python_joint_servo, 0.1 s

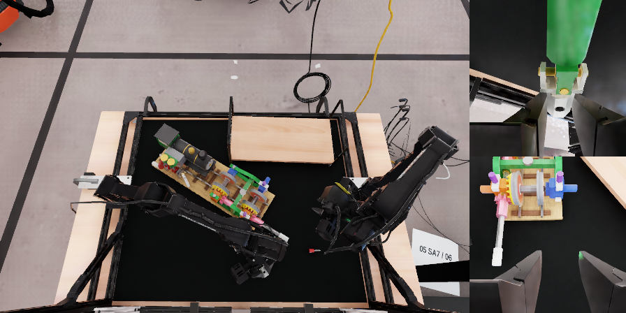R joints 44 70 63 -73 38 72, -78 -231 216, 35 53 -77, 85 -53 2, 28. L joints -20 146 126 -43 18 -149, -260 -80 60, -45 -30 -84, 56 -83 0, 17. Camera -297 6 1043, 41 1 -91, 1 -100 -1
right.servo_j([0.775, 1.230, 1.100, -1.269, 0.661, 1.264])
right.gripper.move(0.028)
left.servo_j([-0.357, 2.542, 2.190, -0.747, 0.320, -2.599])
left.gripper.move(0.017)

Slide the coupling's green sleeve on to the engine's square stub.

right.gripper.move(0.027)
left.servo_j([-0.356, 2.517, 2.144, -0.729, 0.320, -2.599])
left.gripper.move(0.006)
